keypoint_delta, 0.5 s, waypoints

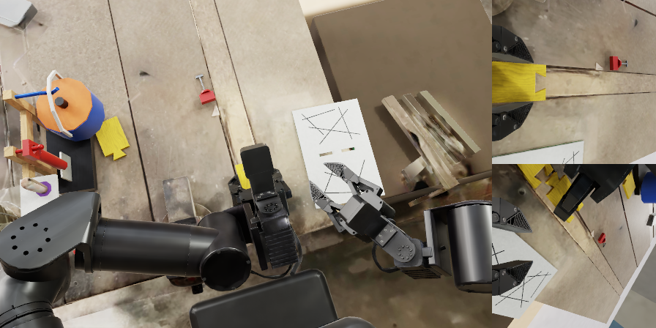R 154 804 180, -45 59 67, 63 -32 71, 41. L 14 845 189, -14 83 55, 97 -1 26, 57. Camera 890, 0 97 25, 100 0 0

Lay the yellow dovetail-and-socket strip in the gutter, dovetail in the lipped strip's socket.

R500500500503499503497502497 L504511494459500491540500512
